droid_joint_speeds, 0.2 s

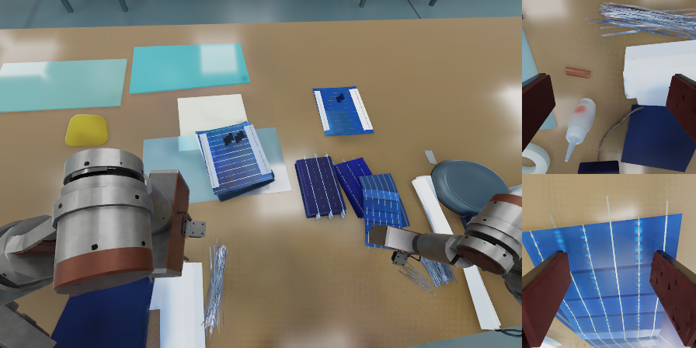R joints 136 -72 -134 -98 31 110 -119, 434 -250 33, 27 -9 -96, 28 96 -1, 51. L joints -129 -76 148 -117 -47 119 13, 420 249 168, 1 -1 -100, -100 0 -1, 71. Camera 311 125 676, 44 -6 -89, -4 -100 5

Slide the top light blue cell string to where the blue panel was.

[0.02, 0.02, 0.00, 0.05, 0.06, -0.03, -0.10, 0.41, 0.00, 0.00, 0.00, 0.00, 0.00, 0.00, 0.00, 0.17]
